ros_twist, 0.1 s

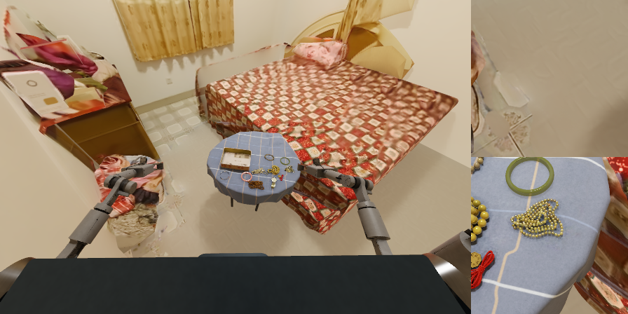R 609 -417 184, 74 3 -67, 2 -100 -2, 81. L 612 440 195, 75 0 -66, 1 -100 1, 81. Base. Camera 60 -1 911, 64 -1 -77, -1 -100 1

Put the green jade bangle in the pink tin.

right_twist: {linear: {x: 0.000, y: 0.000, z: 0.000}, angular: {x: 0.00, y: 0.00, z: 0.00}}
right_gripper: {position: 0.081}
left_twist: {linear: {x: 0.000, y: 0.000, z: 0.000}, angular: {x: 0.00, y: 0.00, z: 0.00}}
left_gripper: {position: 0.081}
cmd_vel: {linear: {x: 0.039, y: 0.026}, angular: {z: 0.09}}
